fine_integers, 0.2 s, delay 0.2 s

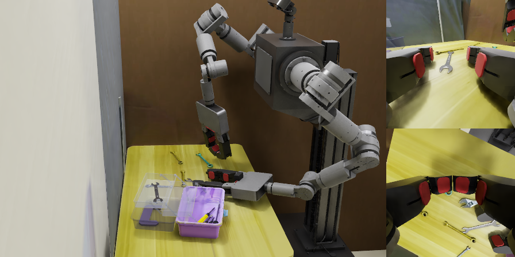R 231 -179 44, -20 -17 -97, -43 90 -7, 0. L 331 8 29, 79 -60 -12, -61 -79 -5, 106. Camera 566 1773 911, -10 -93 -34, -99 11 0
23093,-17863,4372,6353,-28329,1811,0,33066,841,2870,19763,-7132,17711,10600

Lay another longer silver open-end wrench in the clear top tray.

23178,-17629,4337,6336,-28362,1701,0,33266,1224,2348,19786,-7113,17735,10598
